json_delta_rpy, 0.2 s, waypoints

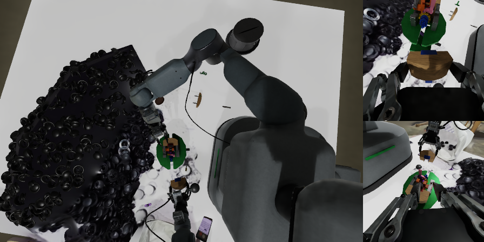R 333 -60 251, -41 68 -60, 83 56 7, 33. L 226 135 176, 19 -64 -74, -91 -39 11, 84. Camera 246 -89 1187, 2 -12 -99, -99 -16 0

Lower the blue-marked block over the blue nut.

{"right": {"position": {"x": 2.4, "y": 5.3, "z": 0.1}, "rotation": {"roll": -2.6, "pitch": -1.0, "yaw": 3.5}}, "left": {"position": {"x": 14.3, "y": -23.3, "z": 14.7}, "rotation": {"roll": -6.5, "pitch": -3.8, "yaw": -1.7}, "grip": 0.43}}
